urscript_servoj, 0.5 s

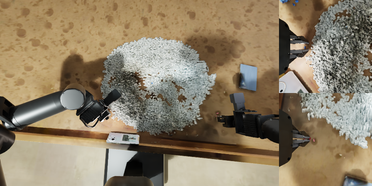R joints -49 -92 82 -108 -101 49 -18, 269 -465 20, 10 1 -99, 10 -100 0, 6. L joints -53 47 -82 -110 118 69 59, 284 154 11, 2 -1 -100, -71 -70 -1, 21. Camera 252 -27 762, 19 0 -98, 3 -100 1
servoj([-0.8604, -1.6100, 1.4369, -1.8937, -1.7695, 0.8496, -0.3101]) # right
rq_move(241) # right
servoj([-0.9323, 0.8125, -1.4236, -1.9145, 2.0681, 1.2095, 1.0383]) # left
rq_move(204) # left

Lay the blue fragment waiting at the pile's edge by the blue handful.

rq_move(255) # right
servoj([-0.9307, 0.8112, -1.4230, -1.9106, 2.0662, 1.2106, 1.0362]) # left
rq_move(255) # left
